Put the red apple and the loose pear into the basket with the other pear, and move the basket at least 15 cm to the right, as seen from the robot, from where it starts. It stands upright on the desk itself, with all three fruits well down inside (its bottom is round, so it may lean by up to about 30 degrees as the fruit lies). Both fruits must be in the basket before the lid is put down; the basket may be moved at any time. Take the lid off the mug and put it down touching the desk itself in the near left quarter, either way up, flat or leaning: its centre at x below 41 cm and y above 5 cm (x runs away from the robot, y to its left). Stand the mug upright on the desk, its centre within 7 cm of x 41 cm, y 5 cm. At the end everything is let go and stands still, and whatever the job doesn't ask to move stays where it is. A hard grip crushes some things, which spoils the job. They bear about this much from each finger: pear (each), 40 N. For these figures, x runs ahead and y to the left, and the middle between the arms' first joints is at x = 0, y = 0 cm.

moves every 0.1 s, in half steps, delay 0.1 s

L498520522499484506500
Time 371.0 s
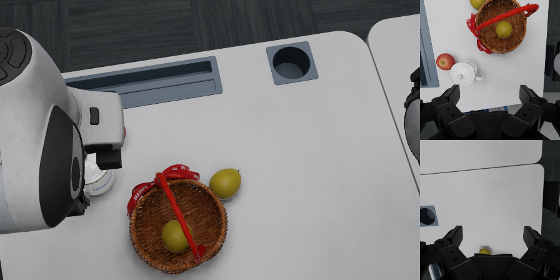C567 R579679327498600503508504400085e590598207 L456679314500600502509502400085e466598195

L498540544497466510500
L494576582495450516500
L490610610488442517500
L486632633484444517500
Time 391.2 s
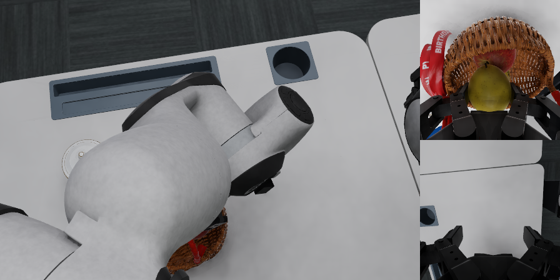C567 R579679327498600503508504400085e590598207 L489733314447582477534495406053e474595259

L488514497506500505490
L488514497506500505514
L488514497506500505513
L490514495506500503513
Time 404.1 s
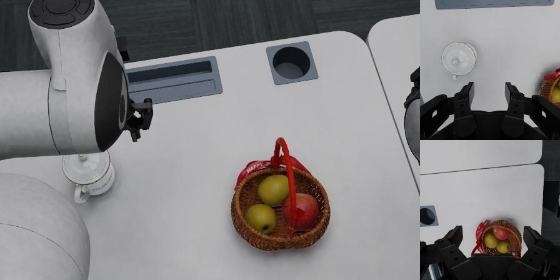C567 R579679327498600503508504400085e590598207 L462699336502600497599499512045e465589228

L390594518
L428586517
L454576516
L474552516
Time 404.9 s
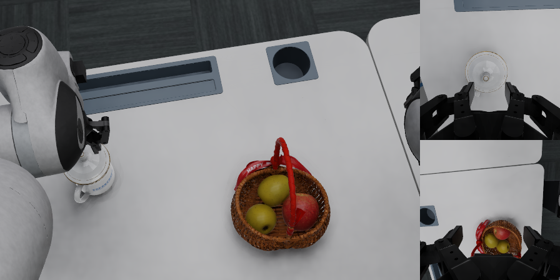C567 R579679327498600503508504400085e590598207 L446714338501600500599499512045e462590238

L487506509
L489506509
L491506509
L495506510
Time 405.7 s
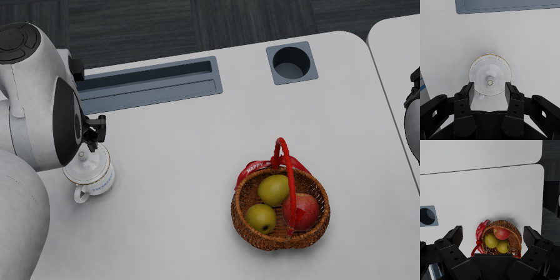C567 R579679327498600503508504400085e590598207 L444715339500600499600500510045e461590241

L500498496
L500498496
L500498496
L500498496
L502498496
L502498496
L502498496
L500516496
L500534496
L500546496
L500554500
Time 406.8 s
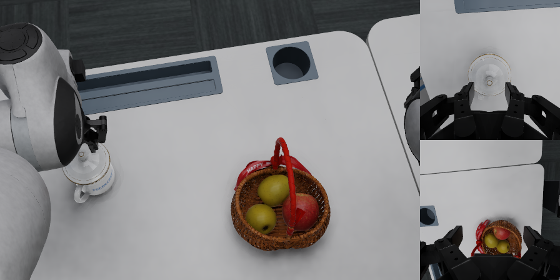C567 R579679327498600503508504400085e590598207 L444716339500600498600500510045e461590241

L498556502
L498552504
L498538504
L498526502
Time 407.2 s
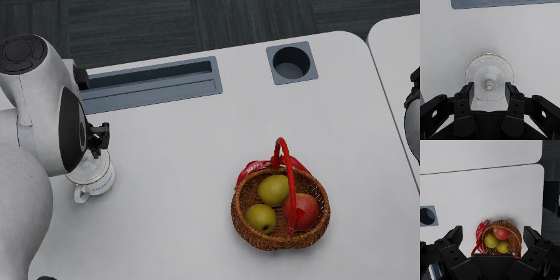C567 R579679327498600503508504400085e590598207 L444723338500600498600500510045e460591245

L500514502
L498508502
L498508502
L498508502
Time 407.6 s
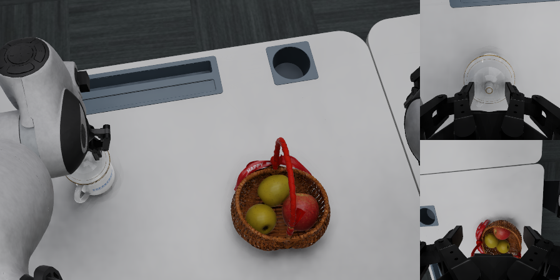C567 R579679327498600503508504400085e590598207 L444724338500600498600500510045e460591247

L500506502504498500460
L500504500502498500460
L500502500500498500460
L500498500500498500473
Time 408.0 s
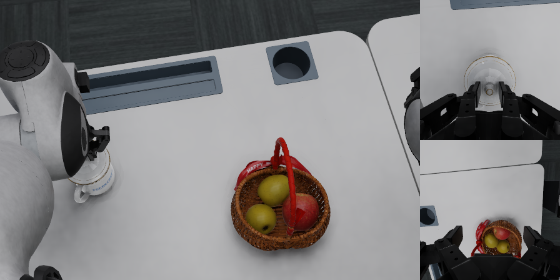C567 R579679327498600503508504400085e590598207 L444725339500600499600500510021e460591247

L500498500500498500485
L500498500500498500485
L500476498500498500485
L498454496
L485430464
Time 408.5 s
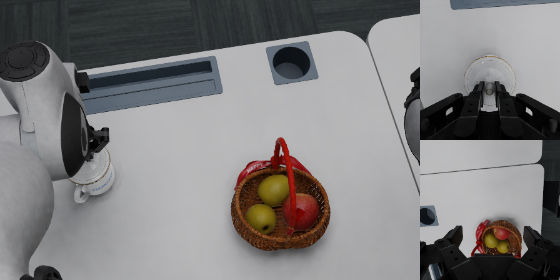C567 R579679327498600503508504400085e590598207 L444725339500600499600500510015e460591246

L470408433498496500490
L455420395496494498490
L444442364496496498490
L446488350490496497490
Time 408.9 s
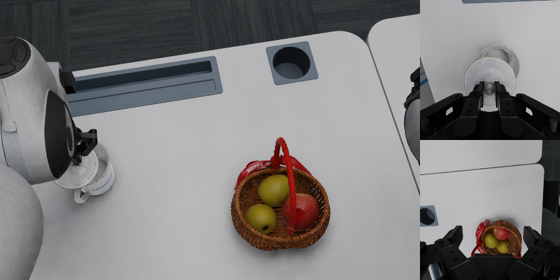C567 R579679327498600503508504400085e590598207 L440716332500600497599501513015e462590237

L452524349484496497490
L468564368478496494490
L478590389472498493490
L495610427490506495490
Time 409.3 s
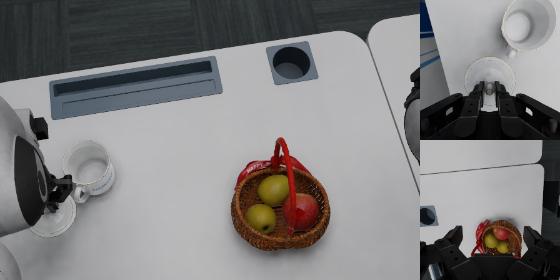C567 R579679327498600503508504400085e590598207 L432721311501599489599501517015e463589228

L506624462510512499490
L509616487522514500490
L511600493522512500490
L506570497516508499490
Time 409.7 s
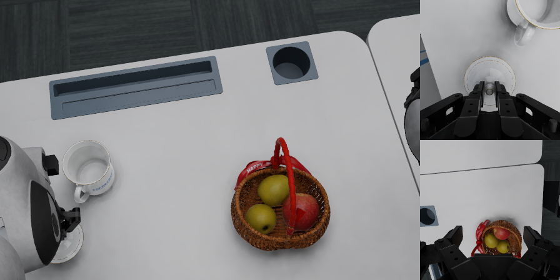C567 R579679327498600503508504400085e590598207 L432738304500600493599501514015e460590236

L502548504510506499490
L499532508506504499490
L497526508
L497518506
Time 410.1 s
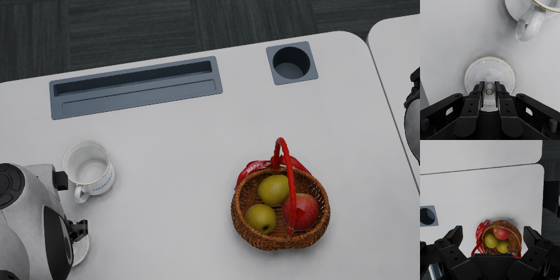C567 R579679327498600503508504400085e590598207 L433746304499600498599501511015e456591245

L497510506
L497504506
L497500506
L497500508
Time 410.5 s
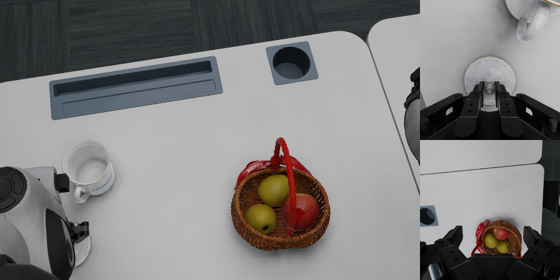C567 R579679327498600503508504400085e590598207 L433748303499600499599501510015e455591247

L497500508
L499500508
L499500506
L499500506
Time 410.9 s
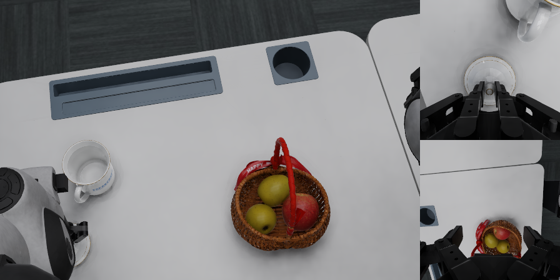C567 R579679327498600503508504400085e590598207 L433748304500600499599501510015e455591248

L500500504
hold
hold
hold
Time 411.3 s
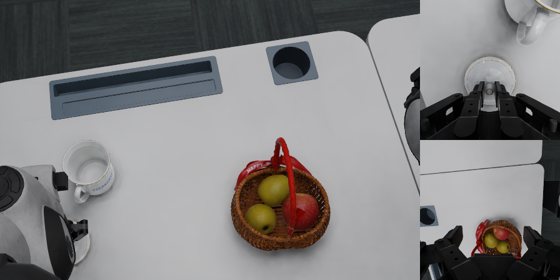C567 R579679327498600503508504400085e590598207 L433748304500600500599500510015e455591248

hold
hold
hold
hold
L500500500500500500530
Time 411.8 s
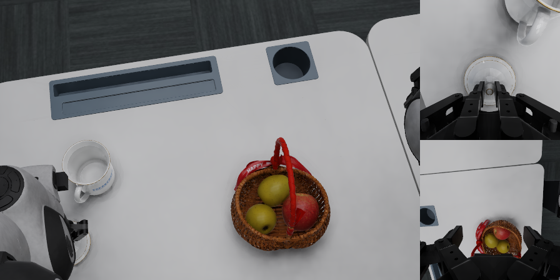C567 R579679327498600503508504400085e590598207 L433748304500600499599500510015e455591248

L500500500500500500530
L500500500500500500530
L500500500500500500519
L500500498500500500507
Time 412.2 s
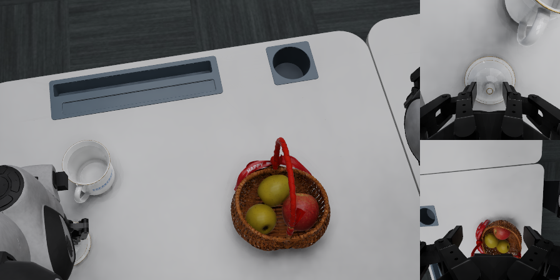C567 R579679327498600503508504400085e590598207 L433748304500600499599500510042e455591248

hold
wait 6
L500474498
L500448498
L498402518500502498495
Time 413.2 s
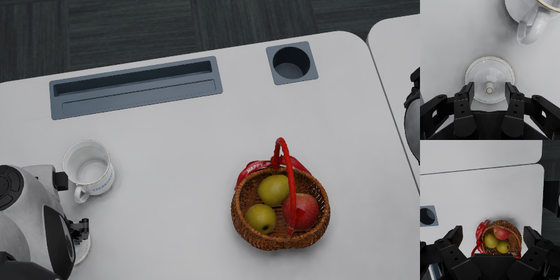C567 R579679327498600503508504400085e590598207 L433748304500600499599500510045e456591246

L496360540502504496495
L493344580507510491495
L494348610507518485500
L498388634506522480500
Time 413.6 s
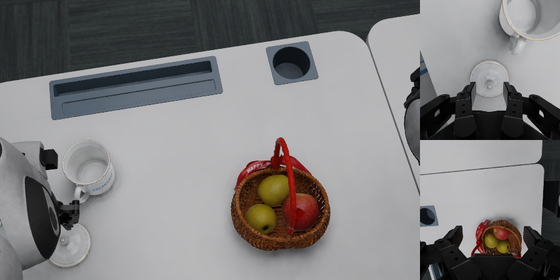C567 R579679327498600503508504400085e590598207 L432732311504600498600496507040e459589235

L498432650502524480500
L499492639499518484500
L498540624495514489500
L498568586493508493500
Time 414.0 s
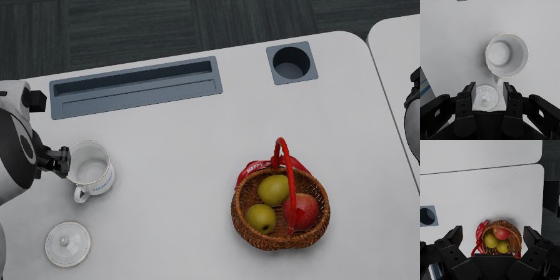C567 R579679327498600503508504400085e590598207 L433718330513599502599487496040e459590237

L499574554492506497500
L495550532
L494524520
L495502514
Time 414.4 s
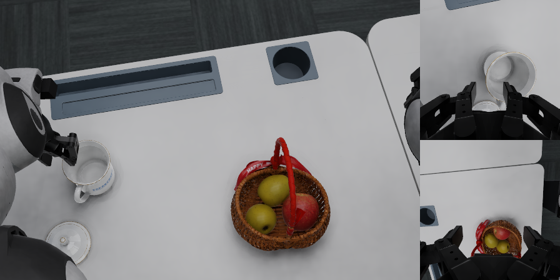C567 R579679327498600503508504400085e590598207 L433728338516599496598484493040e456593253

L495492512
L497492510
L497494506
L500496502
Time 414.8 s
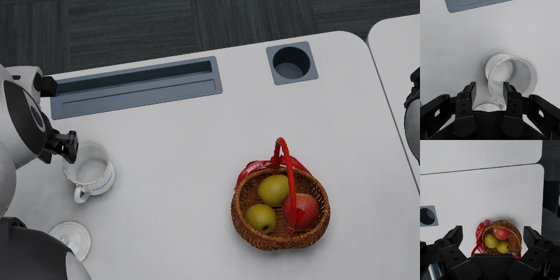C567 R579679327498600503508504400085e590598207 L433728339516599497598484493040e455593254

hold
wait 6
L500500496
L500500496
L500502496
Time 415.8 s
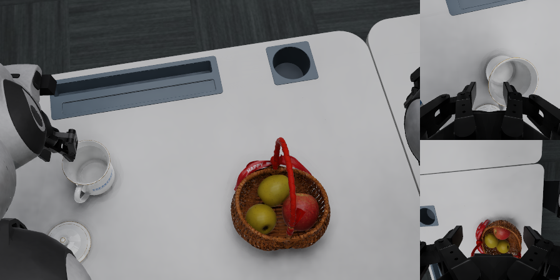C567 R579679327498600503508504400085e590598207 L433728340515599498599485493040e455593254

L505522494
L509542495
L510552497
L508560501
L506560505
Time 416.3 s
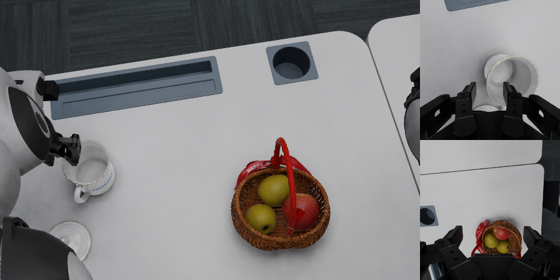C567 R579679327498600503508504400085e590598207 L434731338516599498599484494040e455593255

L503558508
L501544510
L501532510
L501520512
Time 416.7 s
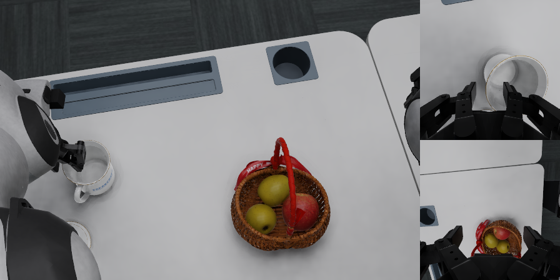C567 R579679327498600503508504400085e590598207 L435737338515599498599485495040e455595259

L501514512
L501512512
L501512512
L499512512500502498460
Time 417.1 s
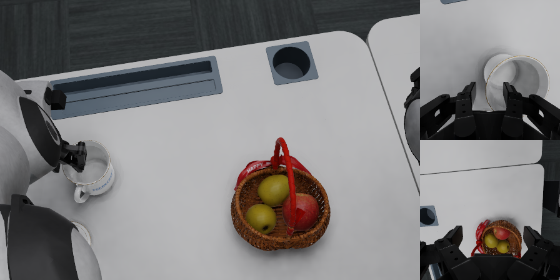C567 R579679327498600503508504400085e590598207 L435737338515599498599485494040e455595260

L497508510500500500460
L495504508500500500463
L493498505500500500478
L496496502500500500492
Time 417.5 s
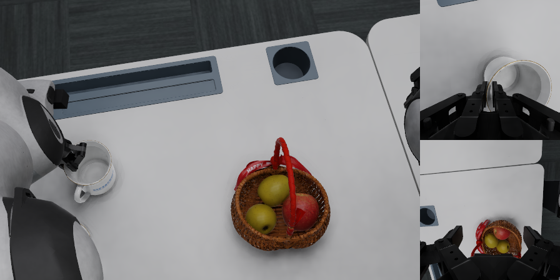C567 R579679327498600503508504400085e590598207 L435738339515599498599485493008e455596261

L494496499500500500492
L498472500500500500492
L500448500
L540420498
L579394493
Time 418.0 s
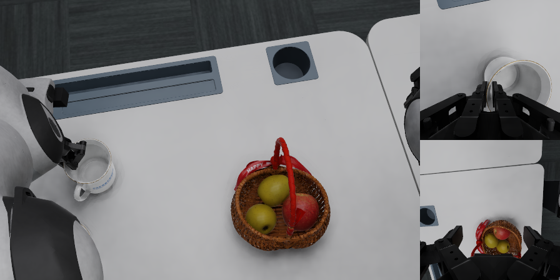C567 R579679327498600503508504400085e590598207 L436738340516599498599484493008e455595260

L622396487
L648410482
L661444473
L660474465
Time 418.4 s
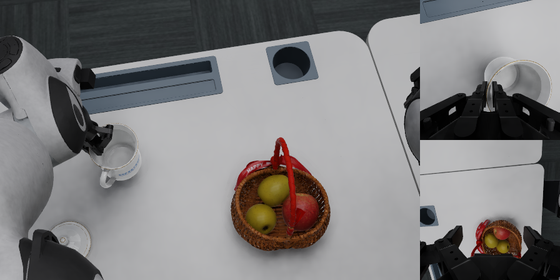C567 R579679327498600503508504400085e590598207 L453727343517598499598483492008e459593253

L652504464
L641522471500496504492
L613536476500494502492
L588546484500494502492
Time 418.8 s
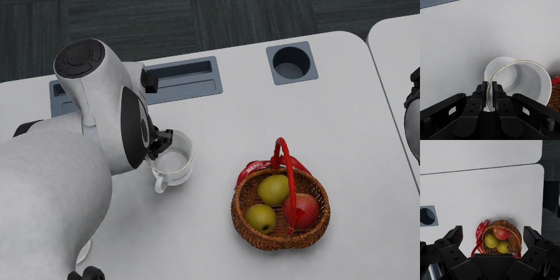C567 R579679327498600503508504400085e590598207 L478728340516599497598484490008e464592251

L551546491500492502492
L527540494500492502492
L510532497500492502492
L504522498502494500492
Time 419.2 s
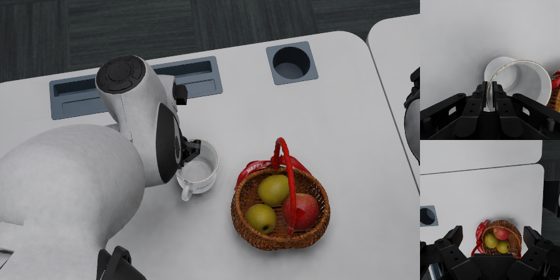C567 R579679327498600503508504400085e590598207 L487736338516599497598484491008e466594257

L504508500502494500492
L504496500
L504496498
L504496496
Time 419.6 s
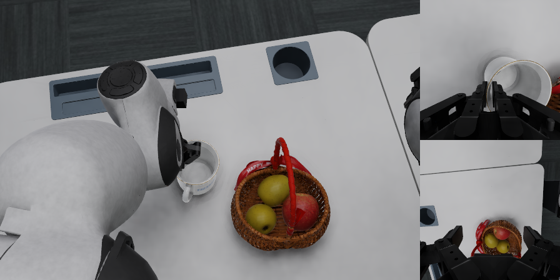C567 R579679327498600503508504400085e590598207 L487739338516599497598484492008e467595259

L504496496
L504496496
L504496496
L502496496
L500496496
L498496496
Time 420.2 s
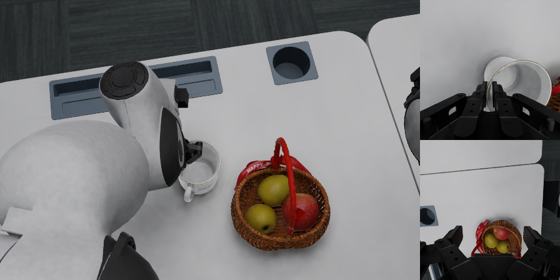C567 R579679327498600503508504400085e590598207 L488738339516599498598484492008e467595259

L496496496
L496496496
L496496496
L496496496500500500532
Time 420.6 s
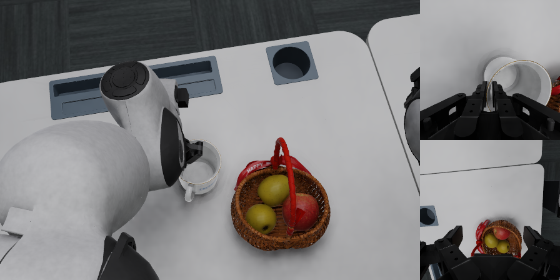C567 R579679327498600503508504400085e590598207 L488738339516599498598484493008e467595259

L496496496500500500532
L496496496500500500532
L498496498500500500520
L498498498500500500507
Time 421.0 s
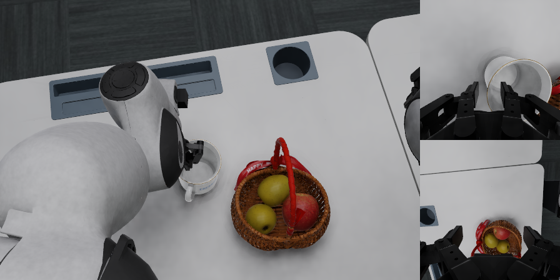C567 R579679327498600503508504400085e590598207 L487738338516599498599484494036e467594259

hold
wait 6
L498482502
L496464502
L490430501
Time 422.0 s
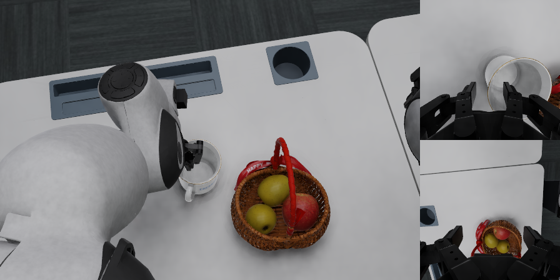C567 R579679327498600503508504400085e590598207 L487737338516599499599484494040e467594257

L486402501
L482384502
L478378504
L478398504
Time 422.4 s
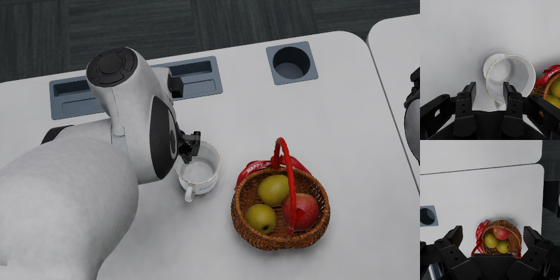C567 R579679327498600503508504400085e590598207 L487725338518598498598482494040e466591248

L476422504
L478456502497502506500
L480482504497502508500
L479496506497500508500
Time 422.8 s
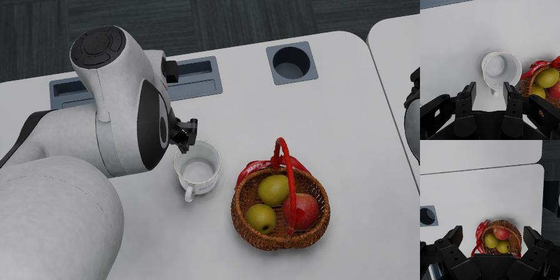C567 R579679327498600503508504400085e590598207 L486713338519598499598481493040e465590238

L481502506497500506500
L481502506497500506500
L481502506497500506500
L485500507497500506500
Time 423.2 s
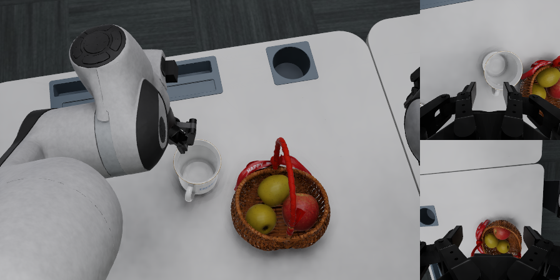C567 R579679327498600503508504400085e590598207 L485713337517598499598483493040e465590237

L491500507
L499500508
L503502506
L506504505
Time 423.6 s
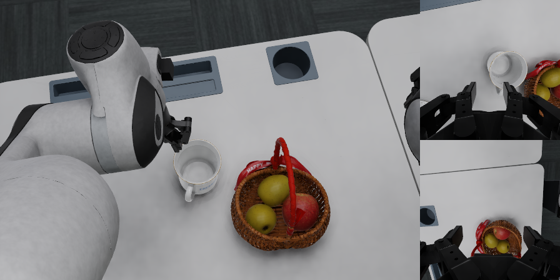C567 R579679327498600503508504400085e590598207 L483713338515599499599484494040e465590237

L504506502
L502504502
L500502502
L498500502
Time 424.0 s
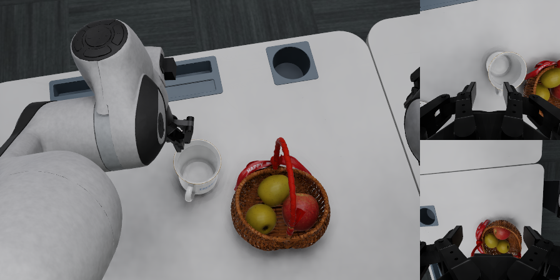C567 R579679327498600503508504400085e590598207 L484713338515599498599485493040e465590239

hold
hold
hold
hold
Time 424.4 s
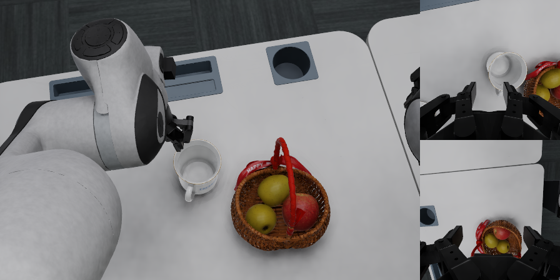C567 R579679327498600503508504400085e590598207 L483713339515599498599485494040e465590239

hold
hold
hold
hold
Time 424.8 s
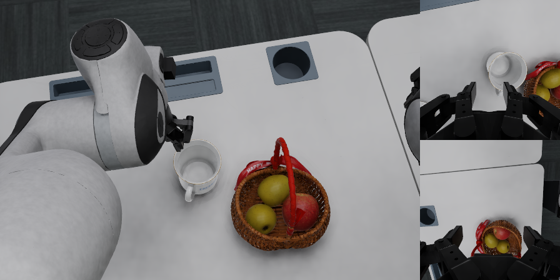C567 R579679327498600503508504400085e590598207 L483713339515599498599485494040e465590239

hold
hold
hold
hold
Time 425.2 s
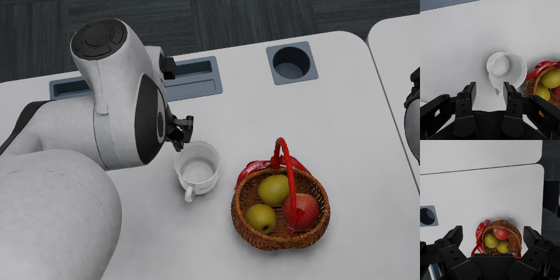C567 R579679327498600503508504400085e590598207 L483713339515599498599485494040e465590239

done
